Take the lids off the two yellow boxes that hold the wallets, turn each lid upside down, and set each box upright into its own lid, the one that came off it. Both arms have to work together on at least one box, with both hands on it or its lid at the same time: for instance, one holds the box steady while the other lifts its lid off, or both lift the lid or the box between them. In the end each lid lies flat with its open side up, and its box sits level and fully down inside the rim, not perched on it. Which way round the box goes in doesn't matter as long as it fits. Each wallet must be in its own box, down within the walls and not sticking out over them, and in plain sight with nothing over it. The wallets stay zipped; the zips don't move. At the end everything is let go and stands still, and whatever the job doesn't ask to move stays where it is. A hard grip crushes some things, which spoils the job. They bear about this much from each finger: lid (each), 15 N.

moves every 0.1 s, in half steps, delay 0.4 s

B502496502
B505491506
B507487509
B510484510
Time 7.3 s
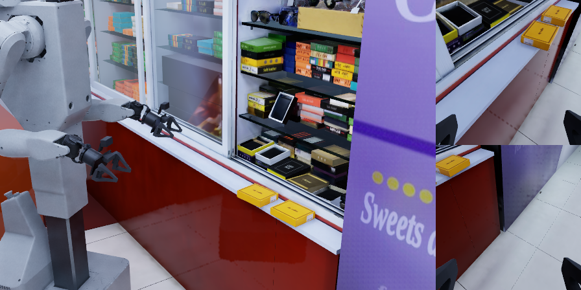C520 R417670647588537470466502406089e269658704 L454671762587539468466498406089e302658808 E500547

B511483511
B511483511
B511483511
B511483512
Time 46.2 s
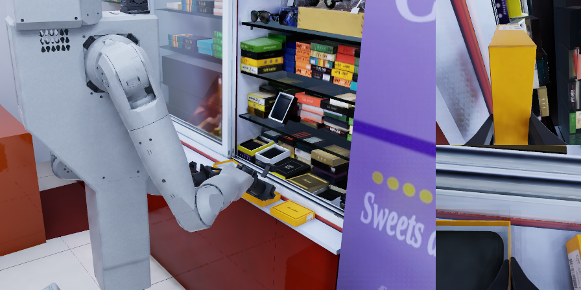C520 R553712690560562550564500423002e479661564 L504704731583501556510401487026e368664656 E500547

L504522500
L504512500498500499518
L504506502497500501518
L502502501497500501512
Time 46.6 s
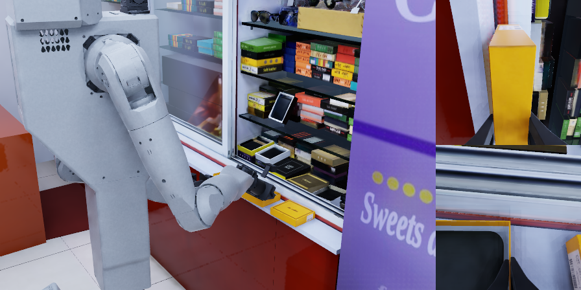C520 R553712690560562550564500423002e479661564 L504714731583500556501400499026e372665654 E500547

hold
hold
hold
L490502493
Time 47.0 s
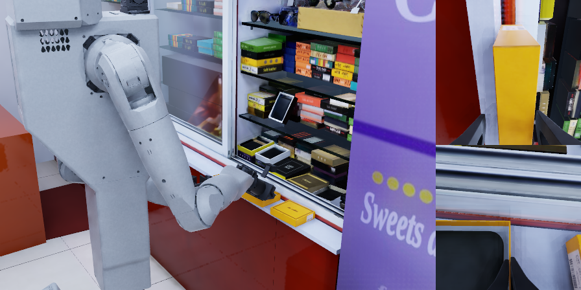C520 R553712690560562550564500423002e479661564 L505715731583500556501400499042e374666654 E500547

L478500482
L468498475
L464506473
L469506478
L478500482
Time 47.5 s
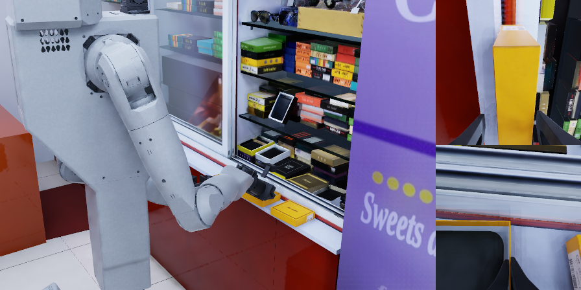C520 R553712690560562550564500423002e479661564 L504715730583500556500400500043e373666654 E500547

L484498487
L487498489
L487498489
L489498490
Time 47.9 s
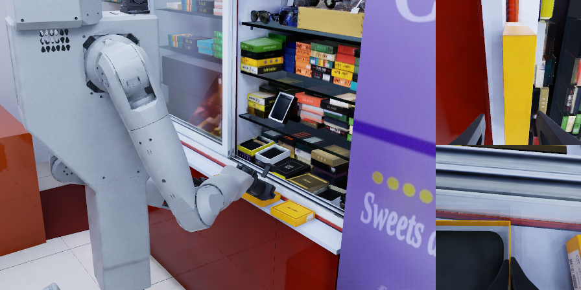C520 R553712690560562550564500423002e479661564 L498716726583502556501400501043e368664651 E500547

L486502488
L486500488
L493498492
L497498496
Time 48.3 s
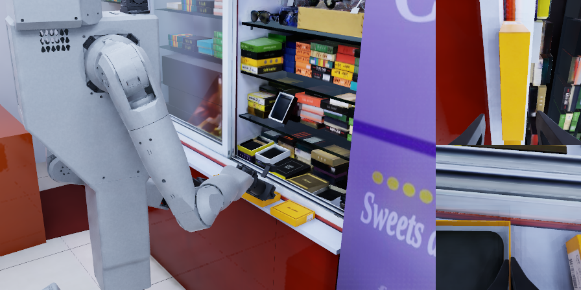C520 R553712690560562550564500423002e479661564 L496715724583501556501400501043e365664649 E500547

hold
hold
hold
hold
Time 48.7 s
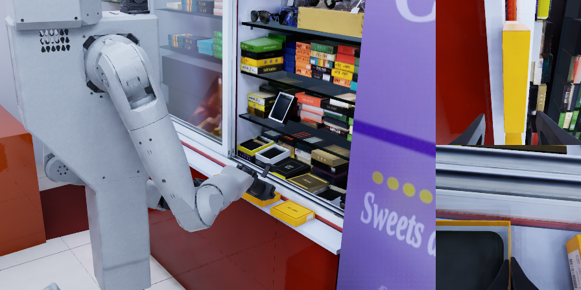C520 R553712690560562550564500423002e479661564 L494716723583501556501400501043e364663648 E500547

R500488500500500500490
R500476500
R499452502501500503498
R502434501502502505498
R496418516504502509498
R494414526505504512498
R474430547507504513498
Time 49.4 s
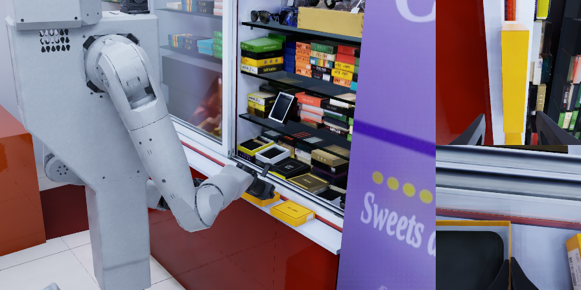C520 R552711690559564550565499424002e479661564 L494716723583501556501400501043e364663648 E500547

R455446567508504515498
R459464560507502513498
R459474560506502510498
R461486556504504509498
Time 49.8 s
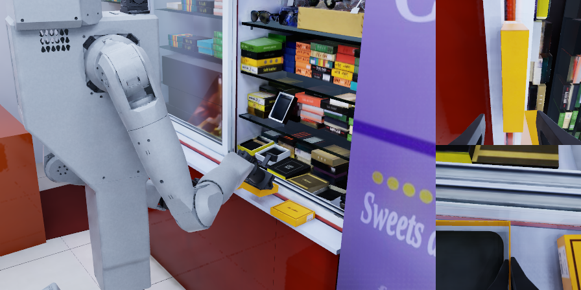C520 R550700690555569547563503422002e478661565 L494716723583501556501400501043e364663648 E500547

R458488562505504512498e461502565
R450486569504504513498e460498567
R447486570504504513498
R451484567505502512498
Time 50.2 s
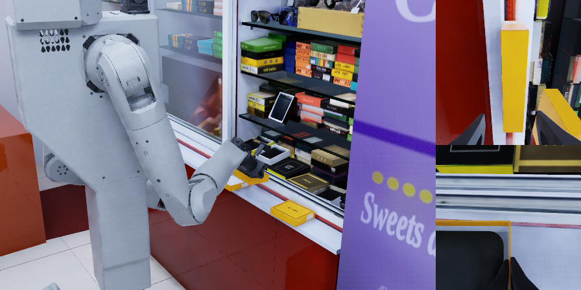C520 R541695701550572548561510422002e473662575 L494716723583501556501400501043e364663648 E500547

R475482546506502505498
R481484538505502503498
R483490534
R484490537504504502498
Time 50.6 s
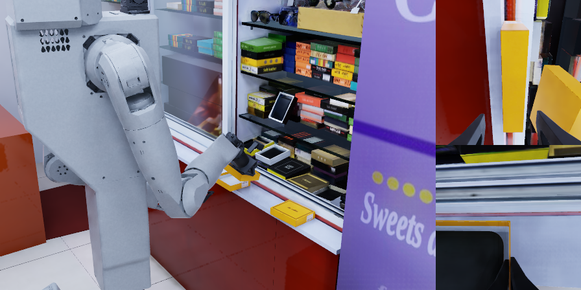C520 R532697711544577546558515420001e466661586 L494716723583501557501400501043e364663648 E500547

R485488535
R491484527e508494515
R496486522e513494509
R503490517
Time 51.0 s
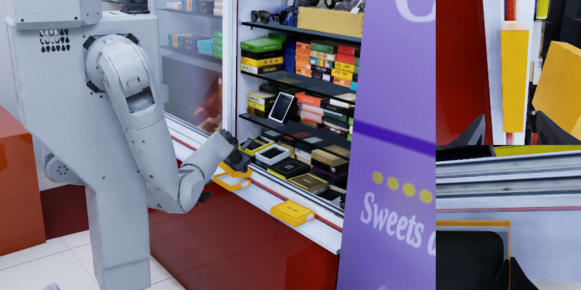C520 R526697718542578547557517420001e463661592 L494716723583501557501400501043e364663648 E500547

R504494513
R502496514
R498490517
R502490514
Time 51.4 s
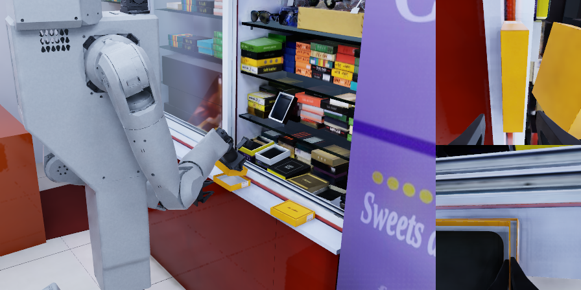C520 R522697723541578547557518420001e463660595 L494716723583501557501400501043e364663648 E500547

R505490512
R507488508
R507486508e513498500
R508486506
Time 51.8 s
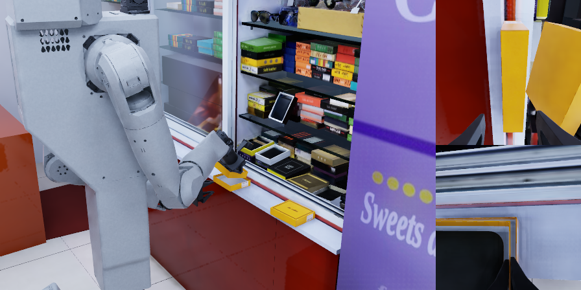C520 R522700723541579546556518419001e463659596 L494716723583501557501400501043e364663648 E500547

R511484505
R510486503
R510486503
R507488504
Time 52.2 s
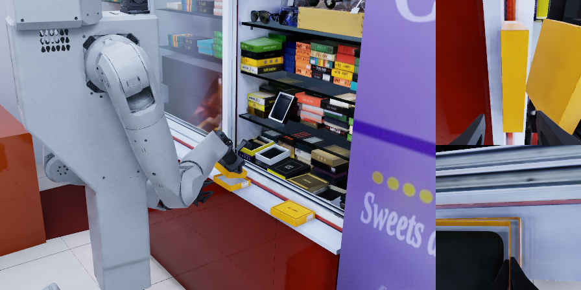C520 R521701724542578546557517420001e463659597 L494716723583501556501400501043e364663648 E500547

R504492502
hold
hold
hold
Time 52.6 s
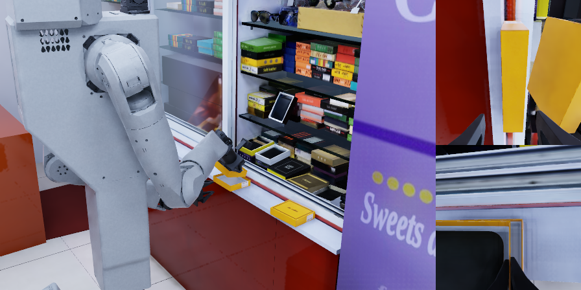C520 R521699725542578547557518420001e464659597 L494716723583501556501400501043e364663648 E500547

hold
R495508502
R490514506
R487518507500502500498
R487518507
R487524507
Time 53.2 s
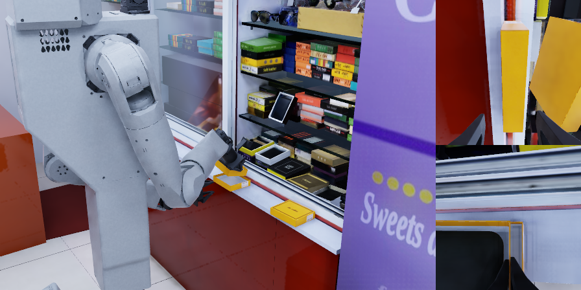C520 R522699725542577547556518420001e464659597 L494716723583501556501400501043e364663648 E500547

R491528504
R496524503
R500518500
R513510497
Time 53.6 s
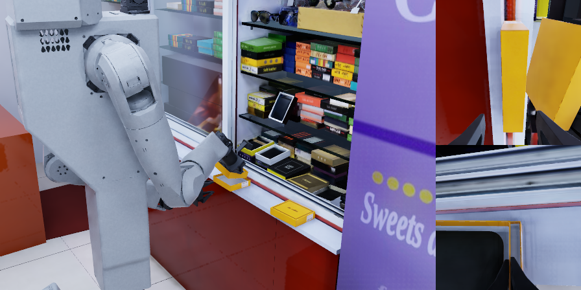C520 R522702725543577547555519418001e464659597 L494716723583501556501400501043e364663648 E500547

R525506495
R535502493
R535502488
R524502492
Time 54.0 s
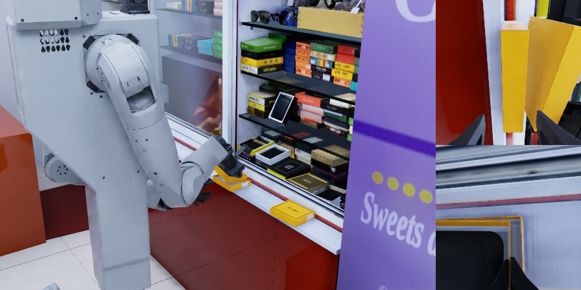C520 R521706725543577547555519418001e464659597 L494716723583501556501400501043e364663648 E500547

R512506495500500496498
R506508496502500492498
R504508496501500489498e511502487
R502510492500502487498e509502487
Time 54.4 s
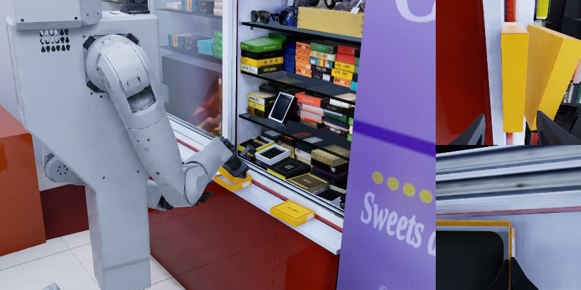C520 R527706724543577547555519419001e467658597 L494716723583501556501400501043e364663648 E500547

R504508493499502484498
R503510495497502483498
R500512496496500482498
R496510498496500482498
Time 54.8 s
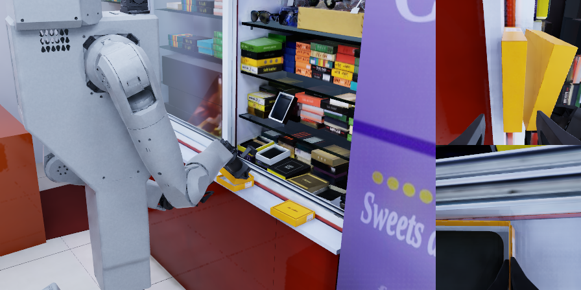C520 R528707724547574548555517419001e468658595 L494716723583501556501400501043e364663648 E500547

R496510498496500482498
R498510499495502484498
R497506501496500487498
R496502504498500490498
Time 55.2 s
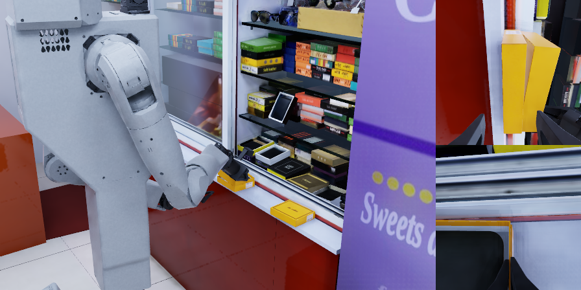C520 R528708723556568547556510418001e468659594 L494716723583501556501400501043e364663648 E500547

R496500504498500495498
R496500503
R498500504e487502504
R498500504e487502504
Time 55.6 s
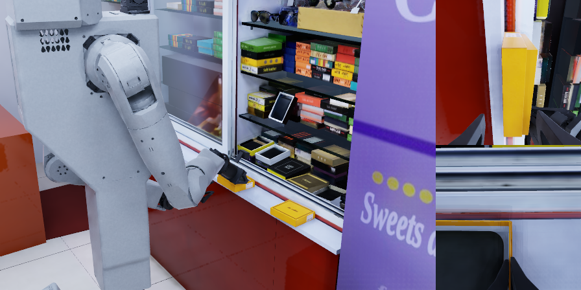C520 R528711722563564544556502417001e468659594 L494716723583501556501400501043e364663648 E500547

R493500505
R495502502
hold
hold
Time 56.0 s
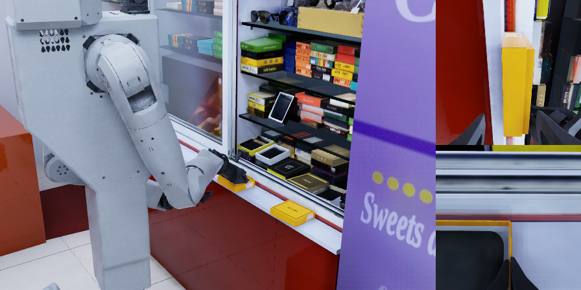C520 R529710722565562544556500417001e468659595 L494716723583501556501400501043e364663648 E500547

hold
hold
hold
hold
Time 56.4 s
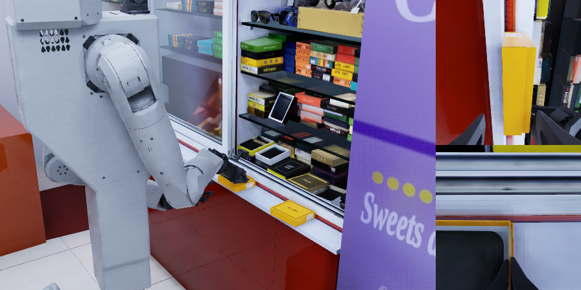C520 R528710722565563544556500417001e467659595 L494716723583501556501400501043e364663648 E500547

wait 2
R500500500501500498514
R500500500501500498507
R500502500500500500505
hold
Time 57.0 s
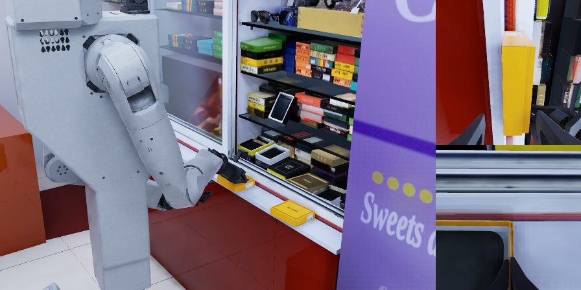C520 R528710722565563544556500417001e466659595 L494716723583501556501400501043e364663648 E500547

hold
hold
R500490500
R500480500
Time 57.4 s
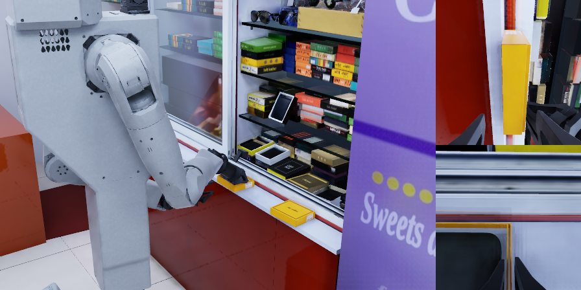C520 R528710723565562544556500417009e466659595 L494716723583501556501400501043e364663648 E500547

R501464498
R502456496
R503464495
R505476494e485504499
R504492493e484504501
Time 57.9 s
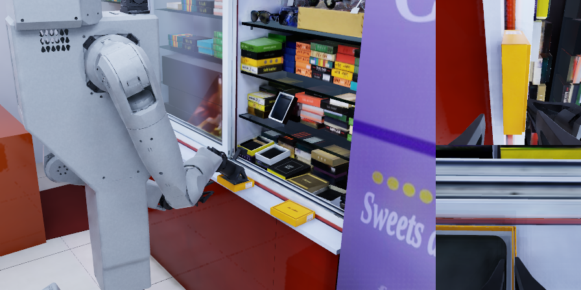C520 R527707724565562545557501418009e466659595 L494716723583501556501400501043e364663648 E500547

R497502496
R490504502
R496502500
hold
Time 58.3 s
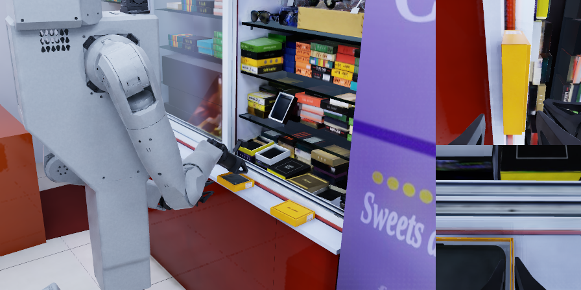C520 R528699723565561545556501417009e466659594 L494716723583501556501400501043e364663648 E500547

hold
hold
R504502491499498502491 L506496492504504504460
R509500482499496502491 L509492487509508509460
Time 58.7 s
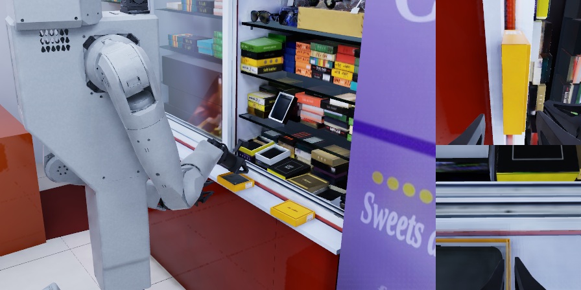C520 R528699723565561544556501417009e465660594 L494716723583501556501400501043e363663648 E500547

R525502459503494504500 L521482470517516520472
R537502440502492505500 L526476466525520530492
R552504414502490505500e517516417 L534464454529524532500
R562502403502490505500e520514407 L540458446529524532500
R562504390502490505500 L551454438530526533500
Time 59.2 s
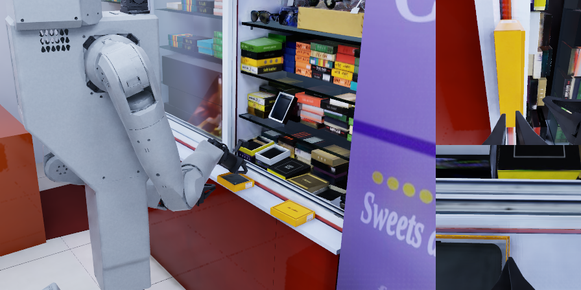C520 R528699722563562547558502419000e465660591 L496714720585502553505400497004e362663649 E500547

R564504385502490505500 L562450435530526533500
R571500376502490505500 L572450436530524530500e527508536
R578500367502490505500 L584442439530526529500e547514532
R582498362502490505500 L589452437530524530500
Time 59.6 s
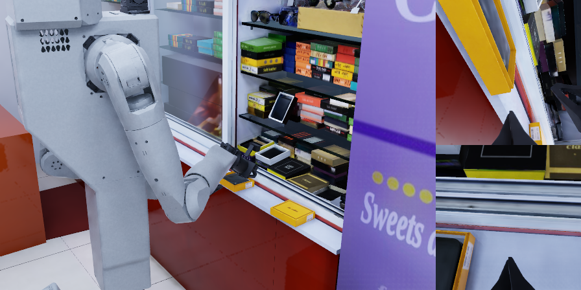C520 R537698707556564553564507424000e470662577 L503709708590516540527407476000e358661657 E500547

R581498359502488505500 L593458435528526529500
R579498360502488505500e541464382 L593466448530526530500
R581498359502488505500e539458385 L592472454530524530500
R577498368500490504500e540454397 L587480461530524530500
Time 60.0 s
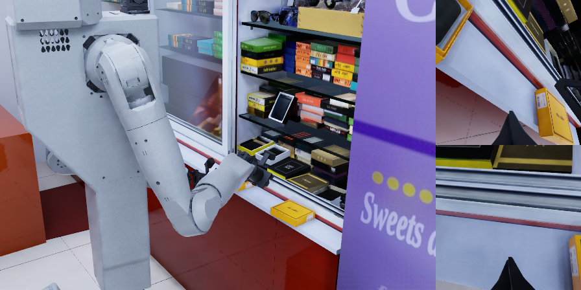C520 R549698687548565559570512430000e478661556 L517701693590532529542423452000e362663664 E500547

R567500384499490506500 L581490462530524530500
R554498409502490505500 L572492469530524530500e598504511
R546498427502490505500 L563492473528522529500e592500503
R534496450501494503500 L546490483519514521500
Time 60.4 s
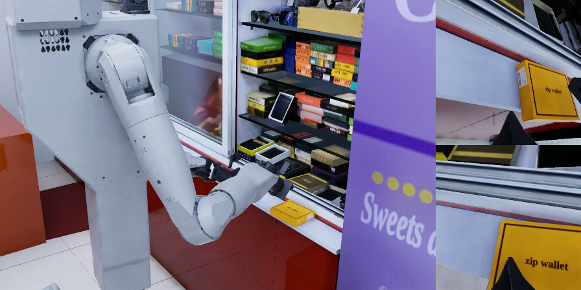C520 R562697664539565565575518437000e485655536 L534697680585549520547446430000e379666670 E500547

R527496464500496500500 L531494491513510513500
R514496485 L513500500508504506500
R506496496 L502506505
R504496500 L497506505
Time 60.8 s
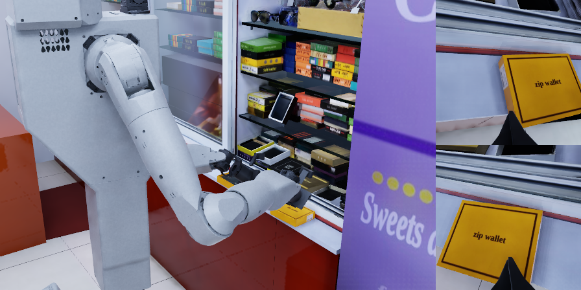C520 R571697647531566569579523443000e491647523 L547696673576563517543470415000e396666673 E500547

R502496501 L496504504
R504496502 L498504504
R504498502 L498504504
hold
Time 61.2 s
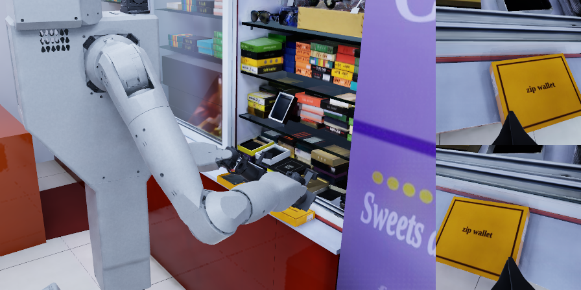C520 R573697644529566569580523444000e492645520 L550695672574565517541475412000e402666674 E500547

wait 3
R507508504498500504500 L505508507498500504500
R513514509497500505500 L511516514496500504500
R528528516494502508500 L521532520492500507500
R530536524492500512500 L531536527488500510500
R526546524493500510500 L531542522491500509500
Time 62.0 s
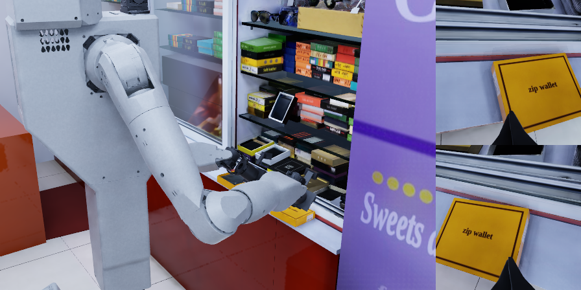C520 R574696644529566569580523444000e493645521 L550696672574565517542476412000e402666674 E500547

R524546519496500504500 L527544513493500505500
R513548511 L514546503
R503548504 L507544495
R493536505 L506534487
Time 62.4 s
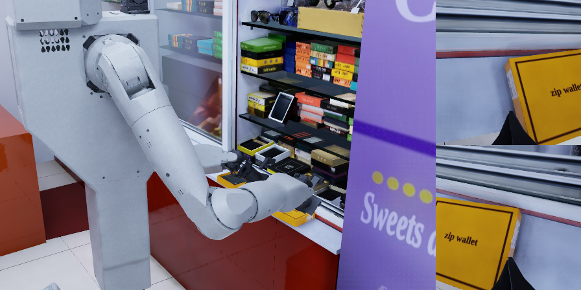C520 R578703646526571566578526443000e496646527 L552704677569571515544476413000e406665675 E500547

R491526509 L510524485
R485512517 L515508479e513502478
R479506523 L521496475e520500474
R475504519 L520494465
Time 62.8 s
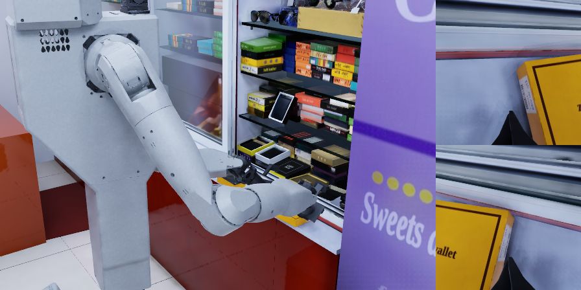C520 R581712648524572565577526442000e498647533 L554713680567573514545475414000e410665675 E500547

R473504513 L514494471
R474504507 L507494481
R475502505 L504492482
R479490507 L503482481
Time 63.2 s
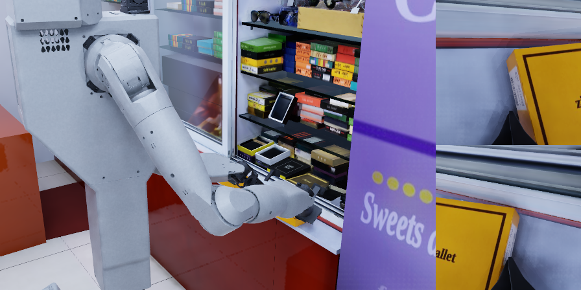C520 R579714650525572564577525441000e497648535 L556716676567573514545475414000e411665673 E500547

R480482508e506494487 L504472482
R485470508e509490487 L509458482496504496500
R486464506 L511452483496504496500
R488460510 L511450483496502496500
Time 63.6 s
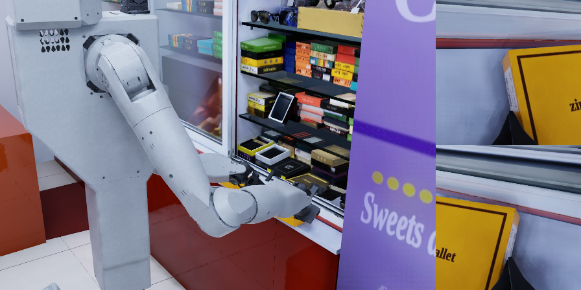C520 R578713650527572563577524440000e496648534 L556715676566573516546476414000e412665671 E500547

R487462512 L509452482495502497500
R487474509 L508464479495502497500
R487480507 L508470479493502496500
R486490506 L509482478493504496500
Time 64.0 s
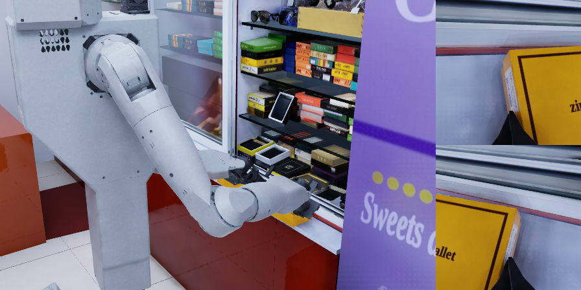C520 R577708650527573563577524440000e497647532 L556710676567573516546477414000e411665671 E500547

R487496509e507494495 L508488479495504497500
R485502508e506494496 L508492479495504497500
R485502508 L508494479495502497500
R488498510 L508494479495502497500
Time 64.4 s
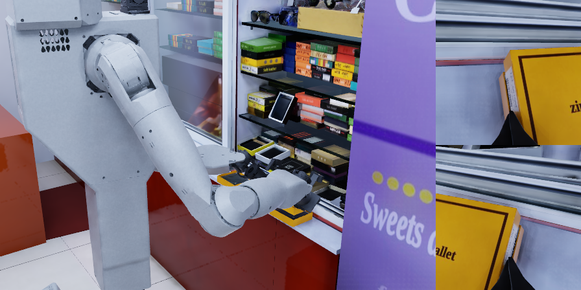C520 R578703650527572564577524441000e498646531 L556704676567573516546477414000e412665671 E500547

R488498510 L505494480495504497500
R488498510 L507494481495504497500
R488500510 L506494483
R488500510 L505494485
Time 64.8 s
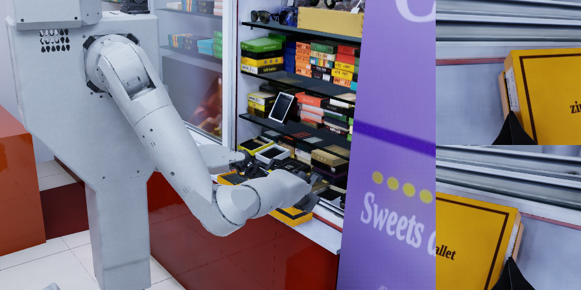C520 R577703649526573563577524440000e499645530 L556704676566573516546477414000e411665671 E500547

R489500508 L504494487
R489500508 L504496488
R489502508 L504496488
R489502508 L505496489
R489502508 L504496488
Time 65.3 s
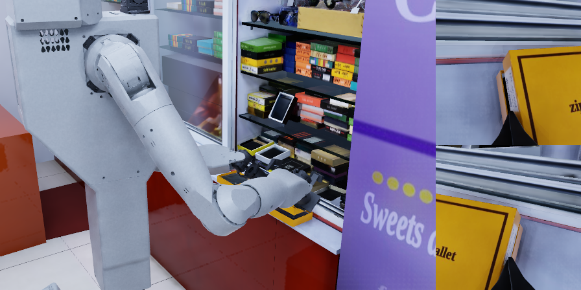C520 R578702650527573563577523440000e499645530 L556704675567573515545476414000e411665671 E500547

R489500508 L503496490
R489502508 L504496488
R489502508 L504496488
R489500508 L504496488
R489500508 L504496491
R489502508 L504496491
R482502518 L497496501
R475502528501500503500 L489496513
R460502549501502503500 L475496537498504499500
R444500568503504504500 L463498557500506500500
R450504556 L471500546
R447506556e492512525 L468502547
R451504558501502503500e493512528 L467500544498506499500
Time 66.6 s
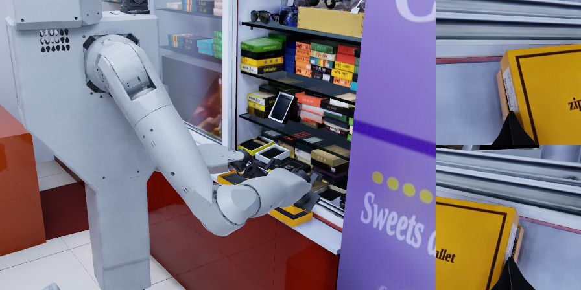C520 R577702651528573562576523439000e498646531 L555704677567573513544475414000e410665673 E500547

R451498563 L465496547498506499500e462490559
R443496574505502503500 L462498564500504500500e461486565
R440498575 L460500567503504499500
R441502569503502504500 L462500557501504498500
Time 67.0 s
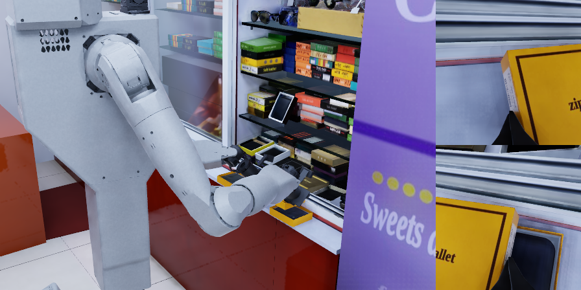C520 R570703660529573562574523437000e496649537 L549704686567573512542476412000e403665680 E500547

R442502567501502503500 L459502555500504500500
R441502569501504503500e483516547 L458502557500506500500
R454502551e494508530 L470502538e471480550
R464510540 L480510526e481482542
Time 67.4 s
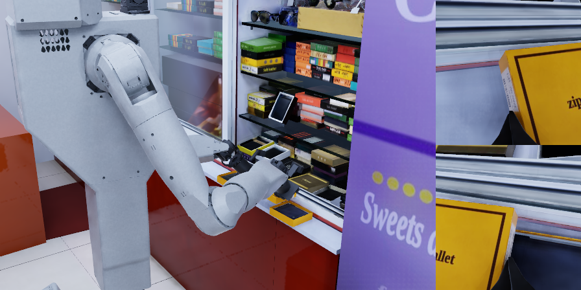C520 R563702672531572561572523435000e493653544 L542703698568573509539475411000e396662691 E500547

R478516531 L488514514498504499500
R481534524 L494528508
R484540519 L498542504
R487544512 L500548496
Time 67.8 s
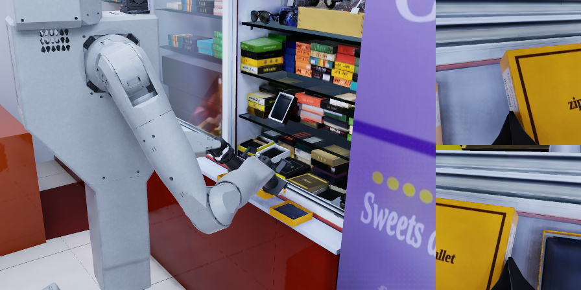C520 R555703681532573560571523433000e490655551 L534705708568573509537476410000e389659699 E500547

R489542508 L501544494
R490530511 L503532495
R490522511 L504522497
R496508503 L500508504
